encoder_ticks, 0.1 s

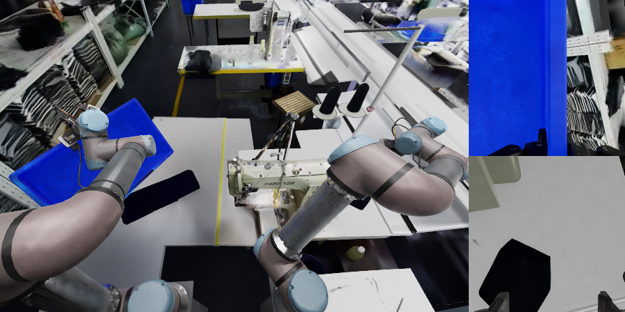R joints 31 -56 75 -103 -76 42, 520 -716 345, 16 20 -97, 97 -20 12, 88. L joints 98 -81 105 -157 -51 59, 589 618 562, 44 69 -57, 34 46 82, 18. Camera -69 -17 1158, 64 -2 -77, -5 -100 -1
2398,1408,2902,870,1188,2521,88,3167,1127,3246,257,1462,2720,18

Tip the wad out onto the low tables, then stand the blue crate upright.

2398,1408,2902,870,1188,2521,87,3230,1026,3343,347,1454,2645,0
